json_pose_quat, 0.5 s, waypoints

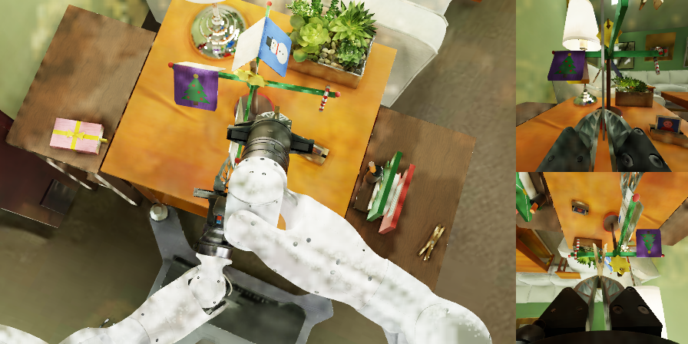R 538 38 377, 69 15 -71, -21 98 1, 8. L 481 109 113, 97 22 6, 22 -98 0, 3. Camera 224 -60 1336, 20 9 -98, 39 -92 0
{"right": {"position": [0.538, 0.038, 0.377], "rotation": [0.381, -0.094, 0.919, 0.043], "gripper": 0.008}, "left": {"position": [0.481, 0.109, 0.113], "rotation": [0.078, -0.682, -0.075, -0.723], "gripper": 0.003}}

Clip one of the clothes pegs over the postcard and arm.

{"right": {"position": [0.547, 0.085, 0.374], "rotation": [0.382, -0.099, 0.918, 0.041], "gripper": 0.000}, "left": {"position": [0.485, 0.100, 0.114], "rotation": [0.077, -0.683, -0.073, -0.723], "gripper": 0.000}}
